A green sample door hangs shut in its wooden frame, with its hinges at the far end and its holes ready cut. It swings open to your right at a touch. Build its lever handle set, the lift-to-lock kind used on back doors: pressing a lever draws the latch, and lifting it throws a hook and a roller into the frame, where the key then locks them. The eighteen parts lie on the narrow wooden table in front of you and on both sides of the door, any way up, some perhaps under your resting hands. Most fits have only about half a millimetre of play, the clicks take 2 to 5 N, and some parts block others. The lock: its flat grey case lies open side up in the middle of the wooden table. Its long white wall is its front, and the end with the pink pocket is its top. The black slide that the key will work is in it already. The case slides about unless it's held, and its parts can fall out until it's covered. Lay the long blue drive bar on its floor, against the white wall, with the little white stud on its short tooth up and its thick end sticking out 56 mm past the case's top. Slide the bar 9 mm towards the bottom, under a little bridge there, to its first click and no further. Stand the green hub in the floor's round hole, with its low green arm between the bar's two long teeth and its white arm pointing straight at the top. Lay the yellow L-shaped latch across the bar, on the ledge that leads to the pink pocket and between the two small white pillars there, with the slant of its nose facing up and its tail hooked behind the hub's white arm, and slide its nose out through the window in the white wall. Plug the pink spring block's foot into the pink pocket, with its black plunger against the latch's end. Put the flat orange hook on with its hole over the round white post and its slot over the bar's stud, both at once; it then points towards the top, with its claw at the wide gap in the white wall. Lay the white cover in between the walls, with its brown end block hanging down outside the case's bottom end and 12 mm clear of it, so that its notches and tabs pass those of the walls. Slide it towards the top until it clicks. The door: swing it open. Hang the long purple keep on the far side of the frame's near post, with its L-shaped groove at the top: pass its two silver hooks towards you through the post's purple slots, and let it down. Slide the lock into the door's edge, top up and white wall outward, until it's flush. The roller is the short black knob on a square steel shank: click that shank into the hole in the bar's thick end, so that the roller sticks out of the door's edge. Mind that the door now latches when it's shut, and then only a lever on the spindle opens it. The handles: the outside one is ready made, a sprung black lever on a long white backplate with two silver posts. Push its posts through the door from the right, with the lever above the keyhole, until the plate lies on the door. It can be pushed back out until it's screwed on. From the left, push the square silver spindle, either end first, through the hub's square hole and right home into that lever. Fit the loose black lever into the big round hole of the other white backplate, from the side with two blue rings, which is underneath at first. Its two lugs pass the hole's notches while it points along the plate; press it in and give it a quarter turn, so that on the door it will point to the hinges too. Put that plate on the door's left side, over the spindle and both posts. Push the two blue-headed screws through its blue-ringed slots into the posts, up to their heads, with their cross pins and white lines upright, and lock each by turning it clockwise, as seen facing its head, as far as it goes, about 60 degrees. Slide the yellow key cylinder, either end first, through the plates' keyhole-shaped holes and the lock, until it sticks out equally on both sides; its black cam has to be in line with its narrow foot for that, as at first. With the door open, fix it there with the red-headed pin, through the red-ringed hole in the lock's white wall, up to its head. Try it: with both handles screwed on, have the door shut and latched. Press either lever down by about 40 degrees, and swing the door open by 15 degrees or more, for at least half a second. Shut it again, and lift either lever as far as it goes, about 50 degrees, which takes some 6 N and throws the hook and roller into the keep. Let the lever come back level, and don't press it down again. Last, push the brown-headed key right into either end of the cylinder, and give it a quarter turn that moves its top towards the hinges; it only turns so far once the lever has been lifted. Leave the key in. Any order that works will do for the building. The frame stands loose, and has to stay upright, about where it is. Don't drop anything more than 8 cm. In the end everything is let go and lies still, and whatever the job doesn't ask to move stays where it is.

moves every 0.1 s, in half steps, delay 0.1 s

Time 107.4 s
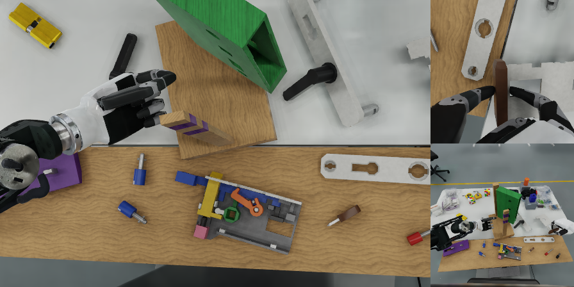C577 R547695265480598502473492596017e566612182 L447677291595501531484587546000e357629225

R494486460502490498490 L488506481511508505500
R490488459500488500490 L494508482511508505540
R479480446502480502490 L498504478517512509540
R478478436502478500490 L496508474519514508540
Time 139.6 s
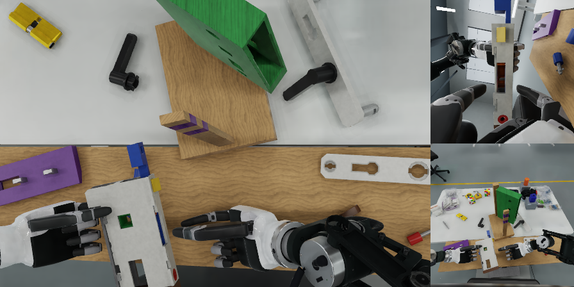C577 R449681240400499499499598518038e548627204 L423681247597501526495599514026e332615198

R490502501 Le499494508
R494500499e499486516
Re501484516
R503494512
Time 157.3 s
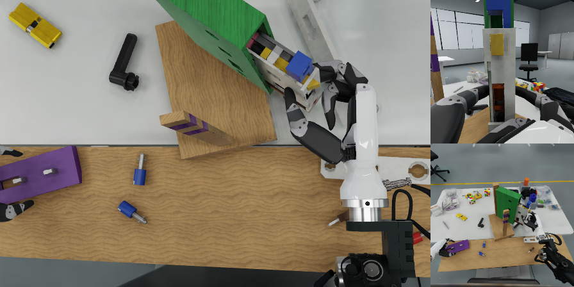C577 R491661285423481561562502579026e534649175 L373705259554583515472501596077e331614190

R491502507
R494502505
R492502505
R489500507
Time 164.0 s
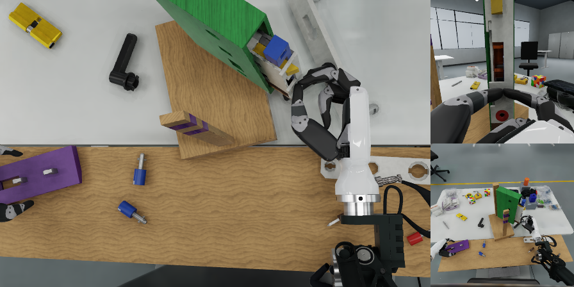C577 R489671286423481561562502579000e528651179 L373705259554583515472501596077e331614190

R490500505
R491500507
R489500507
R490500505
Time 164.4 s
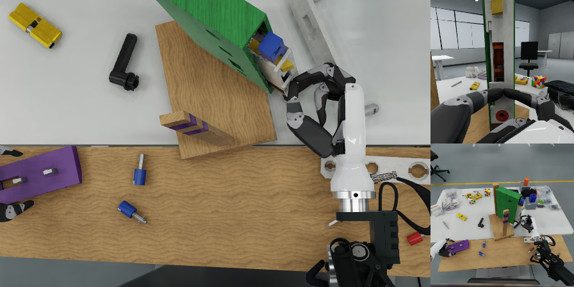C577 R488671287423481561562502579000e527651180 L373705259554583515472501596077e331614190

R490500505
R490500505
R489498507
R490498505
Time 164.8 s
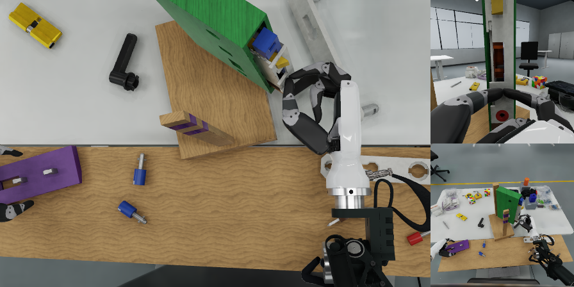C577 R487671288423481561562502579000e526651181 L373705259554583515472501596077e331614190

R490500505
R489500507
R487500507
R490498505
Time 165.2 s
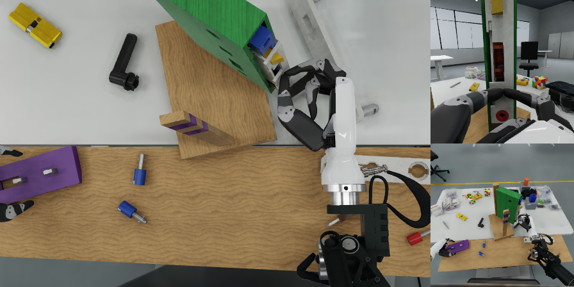C577 R485671289423481561562502579000e525651182 L373705259554583515472501596077e331614190

R492498505
R490500505
R489500507
R490500505e505496512
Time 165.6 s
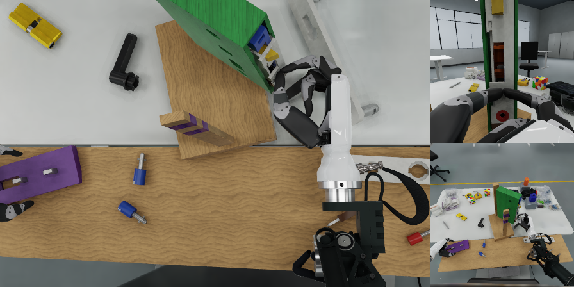C577 R484671290423481561562502579000e524651183 L373705259554583515472501596077e331614190

R492498503e507496509
R498498504
R498498504
R496500504
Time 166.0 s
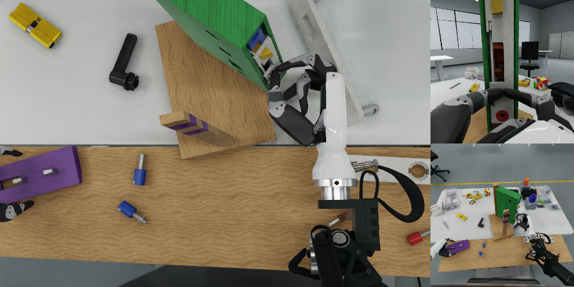C577 R483671291423481561562502579000e524651185 L373705259554583515472501596077e331614190

R496498504
R494498505
R496498502
hold
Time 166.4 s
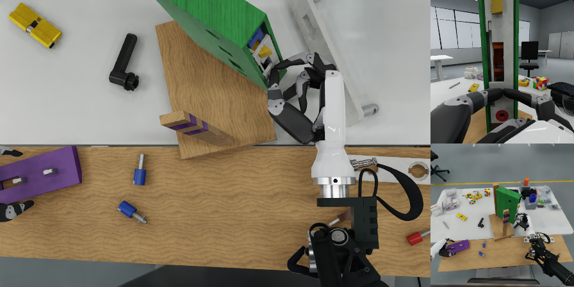C577 R482671291423481561562502579000e524651185 L373705259554583515472501596077e331614190

R500500500
hold
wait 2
R502500500 L475482494
R504500498 L455466490
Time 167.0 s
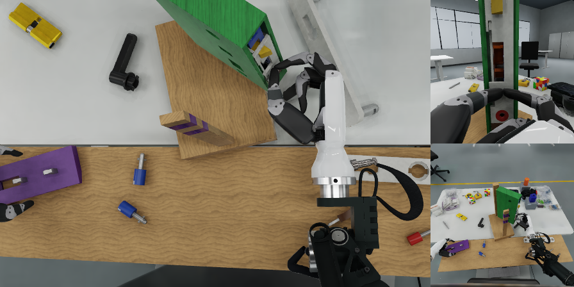C577 R482671291423481561561502579000e524651185 L372703259554583515472501596077e330612190

R504500498 L451468488
R507500493 L481502492
R511500491 L502528498e508534481
R511500491 L510532499e510542481
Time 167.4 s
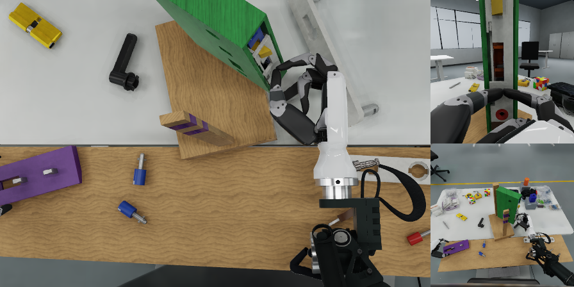C577 R484671290423481561561502579000e525651184 L367702257554583515473501596078e329608189

R508500495 L500518500
R511500493 L498508500
R515500489 L498502500
R517500488
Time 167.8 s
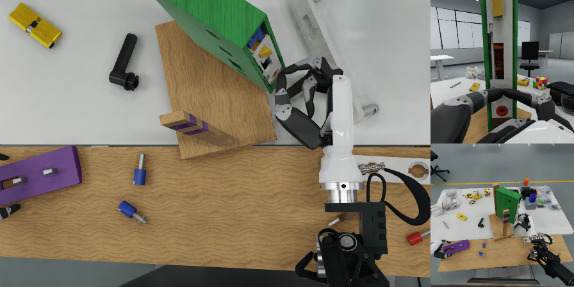C577 R485671289423481561561502579000e526651183 L367705257554583515472501596078e330612187

R513500491
R511500493 Le503508486
R511500493 Le503510484
R511500491
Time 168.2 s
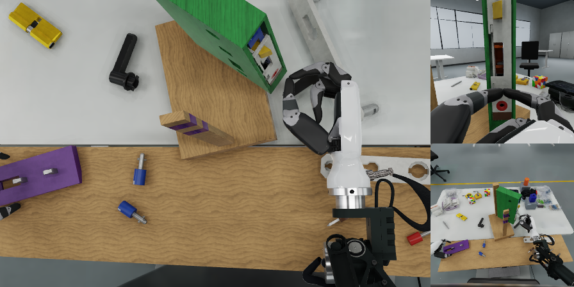C577 R488672288423481561561502579000e528650181 L367705257554583515472501596078e330613186

R511500491
R508500495
hold
hold
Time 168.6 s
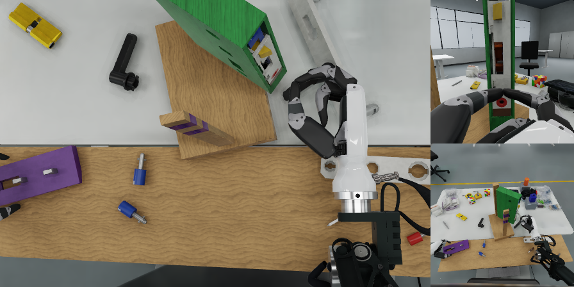C577 R489672287423481561561502579000e529650180 L367705257554583515472501596078e330613185

hold
hold
hold
hold
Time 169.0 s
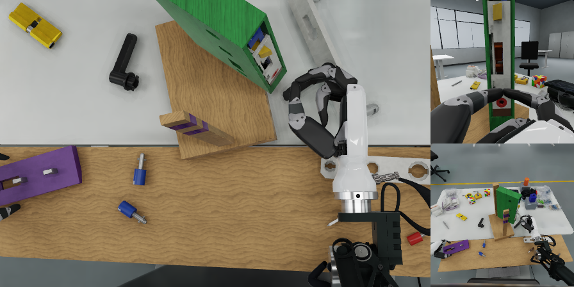C577 R489672286423481561561502579000e529650180 L367705257554583515472501596078e330614185

L504506502502500500500
L508512503
L506512503
L504512504
L506512501
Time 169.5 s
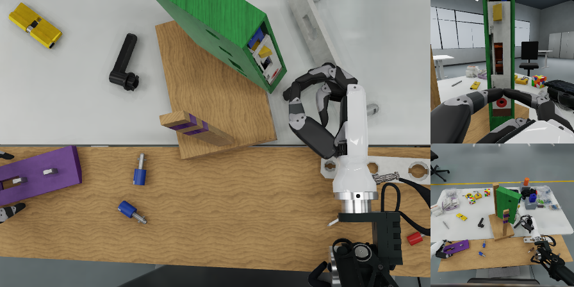C577 R489672286423481561561502579000e529650180 L368707258554583516472500596078e331616185

L508512501
L504510502e507516489
L500504502500500500484e505512488
L498500500500500500484
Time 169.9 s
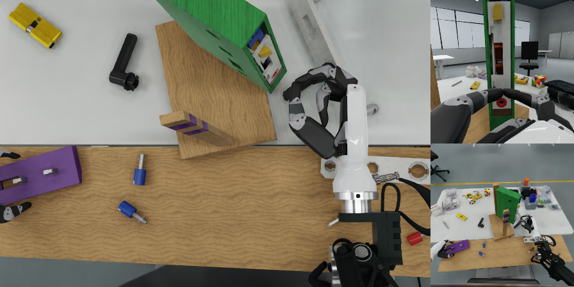C577 R489672286423481561561502579000e529650180 L370709258554583515472500596075e332619184

L498500498500500502460
L498500500500500500460
L500500500500500500460
L500500500500500500460
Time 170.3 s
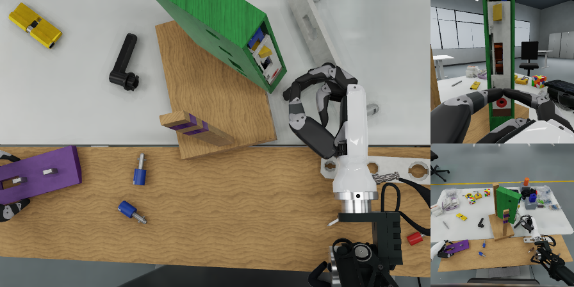C577 R489672286423481561561502579000e529650180 L370709258554583515472500596066e332619183

L500500500500500500460
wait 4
R490488479509492489535 L502470500
R482476457518484478535 L506440499498502498490
R493488468511490485520 L506454501
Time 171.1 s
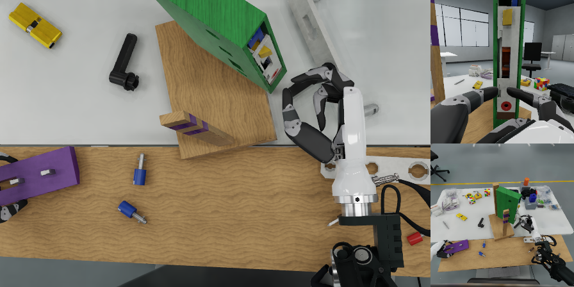C577 R486668282418483555556492582025e531650179 L370703258554583514472501596066e331615184

R495490472509492485506 L526466496495512494490
R485482463514486481500 L547462492491518489490
R491484467514488483500e512496479 L546458500495518488490
R493486467514490481500e510498475 L548462498493518489490
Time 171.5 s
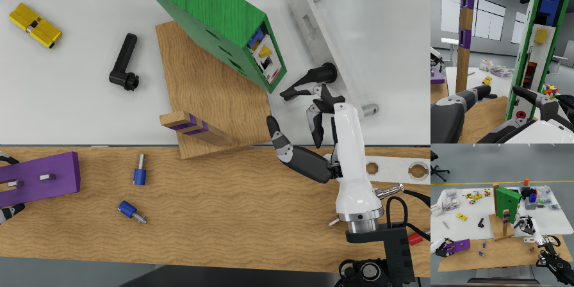C577 R485665276412488547548478585027e536648176 L377696256560580505482508598066e329608186

R482486457514486481500 L556462495489522487490
R489486467511488485500 L548468500493518489490
R491486467512488483500 L548468500495518486490
R484482459516486478500 L558462495491522485490
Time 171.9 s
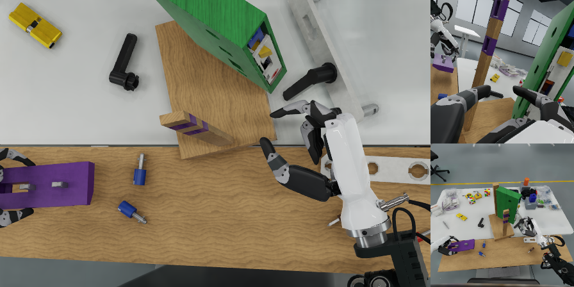C577 R481661268407496537536464586027e539646172 L387691254566574490497517599065e328606188

R489484469512488483500e512494481 L546466500493518489490
R491484469512488483500e510494479 L548466500493518489490
R484484457514486481500 L558464495491522485490
R489486465513488485500 L550466499495518486490e505518510
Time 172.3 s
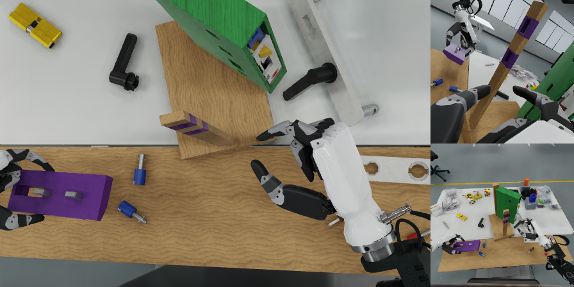C577 R478657261404505528522450584027e543644169 L398684252570566474513524596065e329606192

R489486467512488483500 L548468500493516487490
R484482459516486478500 L556466495489520485490
R491484469513488485500 L546470500493518489490
R491484469512488483500 L548468498493518489490
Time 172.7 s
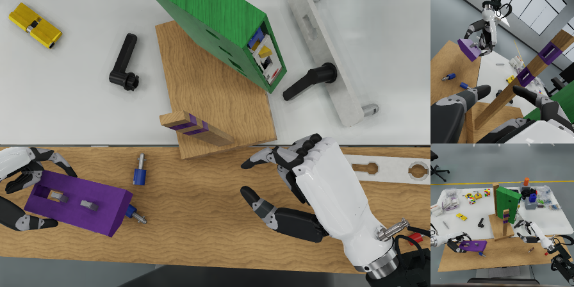C577 R475653254403514520508441580027e548640168 L407678251571558460528529592065e330611195

R484480459516486478500 L558464493491522485490
R489482469514488483500 L548470498493516487490
R489486467512488483500 L548468500493516487490
R484480461516486480500 L558466493489522485490
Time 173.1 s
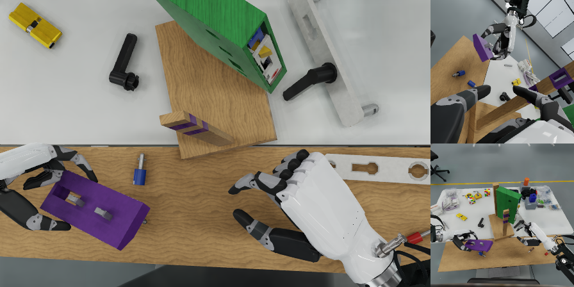C577 R472650246404526513492432573028e553636167 L417672249570548447542532585065e333615201

R489482469513488485500 L550470497493518487490
R474496478509490487500 L546470498493516489490
R458504482509492487500 L550468493491518487490
R459498486509494491500 L548470496493518487490
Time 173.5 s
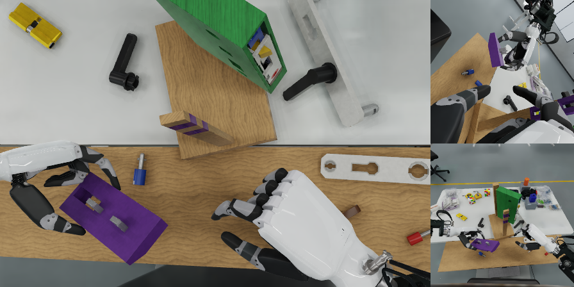C577 R466649240407536508478429566028e555633168 L428666247566537434556533575065e338620208

R477496494506496497500 L528482499495510492490
R492496501 L522484500497508494490
L524486496495510494490e513494527
L526484496495508492490e511490529
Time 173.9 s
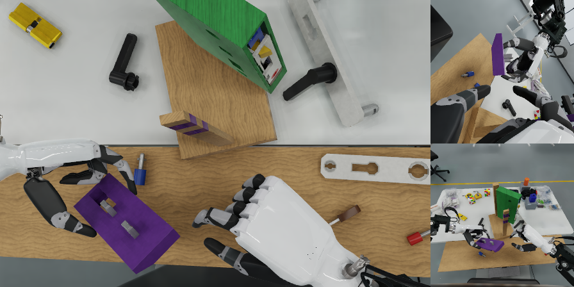C577 R464648239407536507476427564028e555634169 L433663246562531428564533570065e341622213

L520486500497506494490
L516488499498506496490
L514488499498506496490
L512492499
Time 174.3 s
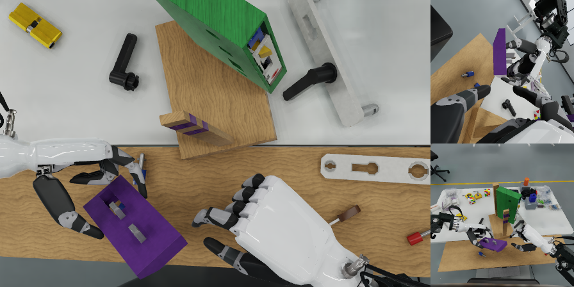C577 R463648239407536507476427564028e554634169 L436661246560528425567533566065e343621217

L512492499498504496490e504486518
L512492497498504496490e504482520
L510492501500504498490
Re507494505 L506494499
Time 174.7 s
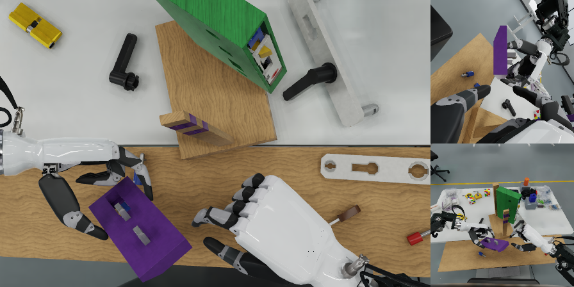C577 R463648240407536507476427564028e555634169 L438660246559526423569533564065e344619220

Re507494505 L504494500
L502496498
L502496500
hold
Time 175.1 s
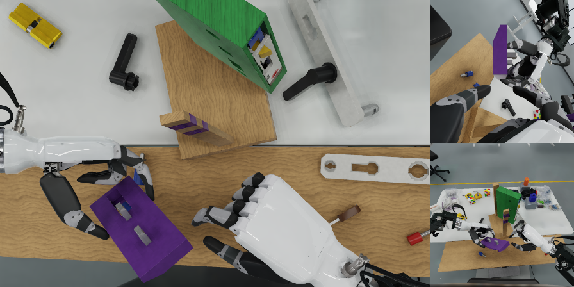C577 R463648240407536507476427564028e555634170 L439659246558526423570533564065e345619220

hold
hold
hold
hold
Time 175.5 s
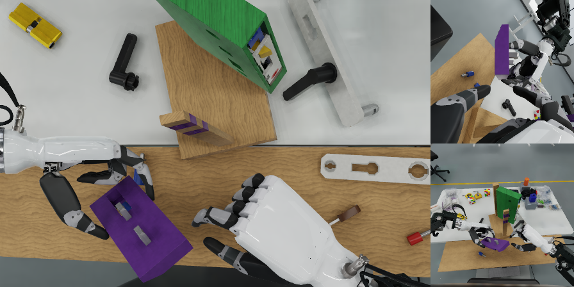C577 R463648240407536507476427564028e554634170 L439659246558526423570532564065e345619220

R486506501
R474510502
R468510503
R466510503
R468508503
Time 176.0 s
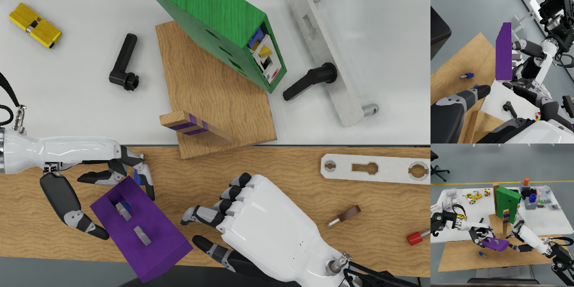C577 R458651240407537507476427564028e552637171 L439659246558526423570532564065e345619220

R472506503498500502500
R478504502
R482504502
R486504501
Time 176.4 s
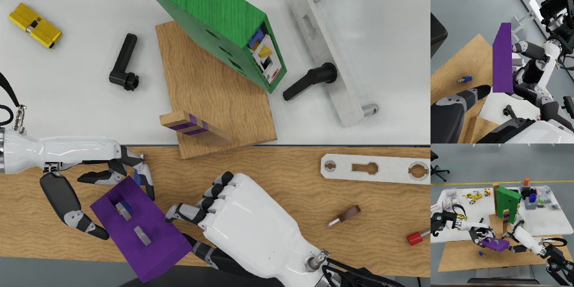C577 R454653240407536507476428565028e549639172 L439659246558526423570532564065e345619220

R486504501
R488502501
R488502501
R490502501
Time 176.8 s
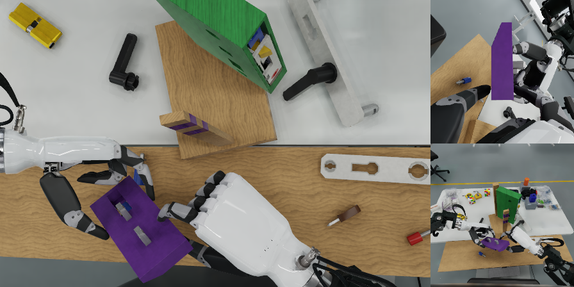C577 R451654241407536507476428565028e547641173 L439659246558526423570532564065e345619220

R492502501500500500483
R494500501500500500483
R496500498500500502478
R498500498500500502486e493506493
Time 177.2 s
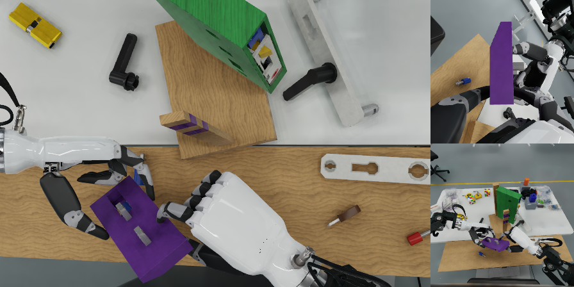C577 R451654241407536507477428565018e547641173 L439659246558526423570532564065e345619220

R498500498500500500487
R498500498500500500487
hold
hold
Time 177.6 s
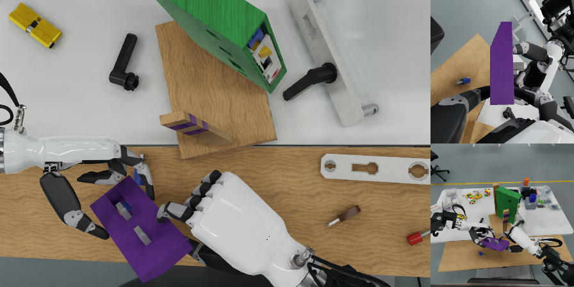C577 R450654241407536507477428565018e546642173 L439659246558526423570532564065e345619220

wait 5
L500500500500500500524
L502500500500500500524
L502500500500500500518
L498502502500500500505
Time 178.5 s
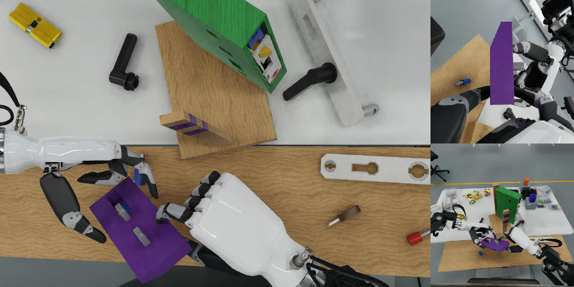C577 R450654240407536507477428565018e546642173 L439659246558525423570532564076e345619220

hold
hold
hold
hold
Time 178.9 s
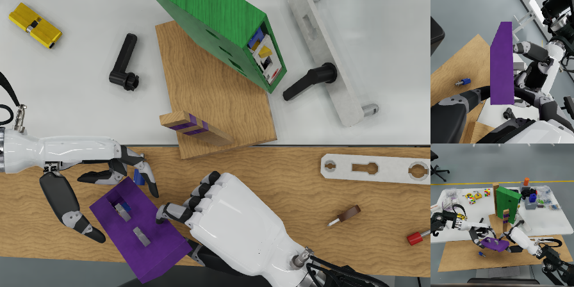C577 R450654241407536507477428565018e546642173 L439659246558525423570532564076e345619221

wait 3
L498500502
L498498504
L495496511
L491494515
L475484530504502502500e498468518
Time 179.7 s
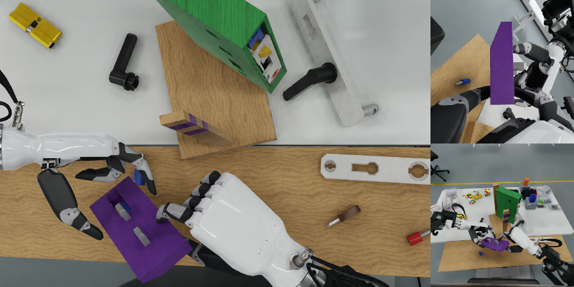C577 R450654241407536507477428565018e546642173 L438658247558525423570532563076e345618222

L460474544508506501500e496456524
L469484533508504503500
R490498497509492489490 L475482508516510503460
R479496494516482480490 L467478489524520504460
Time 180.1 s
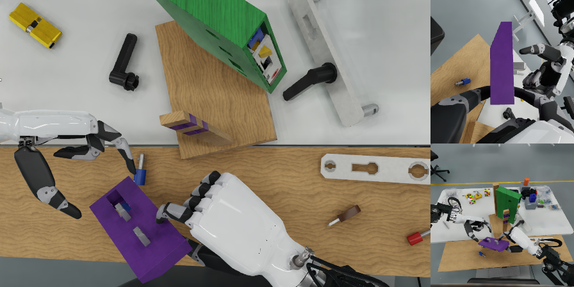C577 R449654240408539506473427563018e546641175 L431655252553532422573529562058e344612224

R478492496520478476490 L467468489528522503475e482450498
R480492498522478474490 L468470485530522503492e482446498
R480490498522478476490 L468472483531524505500
R480490498522478476490 L468472483529524505500
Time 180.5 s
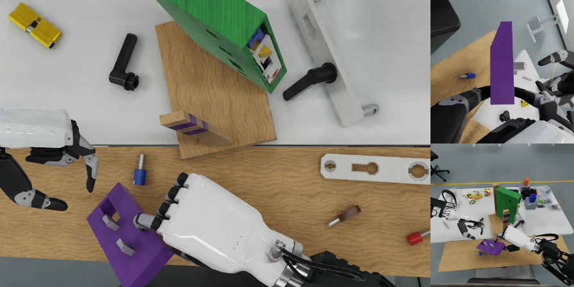C577 R445654238416554498451426546018e548639183 L424649249539551423583518553031e340604222

R478492498522478476490 L481492470524518502500
R478490498522478476490 L494514456520514500500
R476490498522478476490 L497516466508510501500
R476488498522478476490 L497504488e498486498
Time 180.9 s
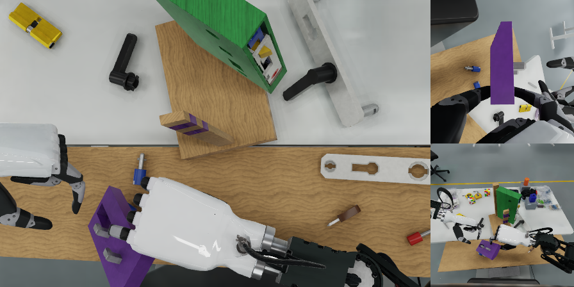C577 R440653237428569495432432526018e548634194 L422649242530562427588512546030e338600220

R476488496522476476490 Le498484502
R476488496522476478490e490458569
R474488498522478478490e486452572
R476484504524478476490
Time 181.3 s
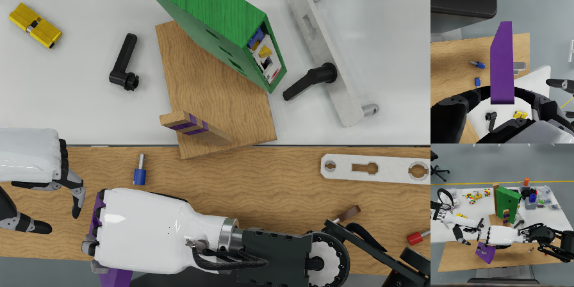C577 R435653235442582494418443505018e545628206 L422649242529562427588512546030e338599220

R476486500524478476490
R474488496524478476490
R473488494522476476490e466438565
R472488497522476478490e462428566
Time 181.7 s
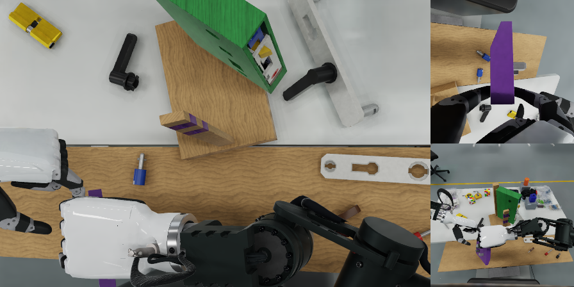C577 R431652233459591498410459483018e539619218 L422649242529562427588513546030e338599220

R476486506524480480490
R480488504518484482490
R484492499515486485490
R490496503509492491490e480452524
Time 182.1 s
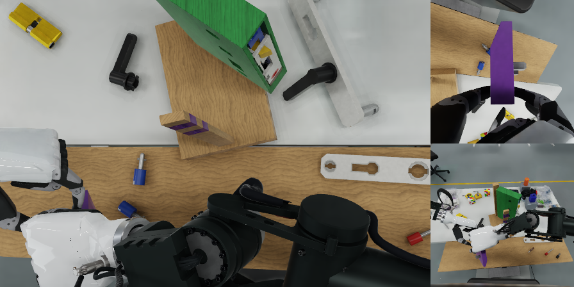C577 R427651233471596506409475467018e532609227 L422649242529562427588513546030e338598220

R490496501507494493490e482448522 Le500488502
R491490511513494491490 Le500488502
R488492505513490489490
R488496501511490487490
